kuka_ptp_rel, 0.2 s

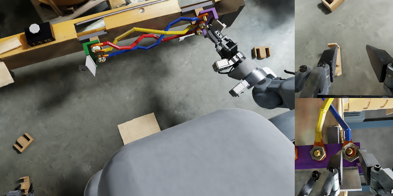R joints -67 13 -34 102 -24 -16 61, 395 -319 343, 95 30 -1, 1 0 100, 25. L joints 141 -26 -35 -88 -49 -22 0, 120 530 114, 58 -6 -81, -25 -96 -11, 42. Camera 101 23 1206, 16 -6 -98, -35 -94 0

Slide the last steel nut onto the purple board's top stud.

R: GRIP(0.0)
L: PTP_REL {A1 -1.26, A2 0.35, A3 0.38, A4 3.21, A5 -4.02, A6 0.73, A7 4.96}
